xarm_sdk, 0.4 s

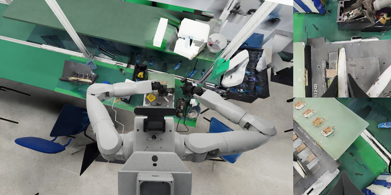R 485 -251 223, 51 43 -75, 64 -77 0, 0. L 441 -137 165, -2 -53 -85, -98 16 -8, 13. Camera 8 28 1436, 30 1 -95, 1 -100 -1
right.set_servo_cartesian([485.2, -251.2, 223.3, 179.9, -41.6, 40.1])
right.set_gripper_position(0)
left.set_servo_cartesian([441.4, -137.4, 165.2, -174.4, -31.3, -102.3])
left.set_gripper_position(123)

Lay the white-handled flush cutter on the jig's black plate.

right.set_servo_cartesian([485.3, -251.1, 223.3, 179.9, -41.6, 40.1])
left.set_servo_cartesian([436.1, -136.6, 144.9, -174.5, -31.6, -102.6])
left.set_gripper_position(0)
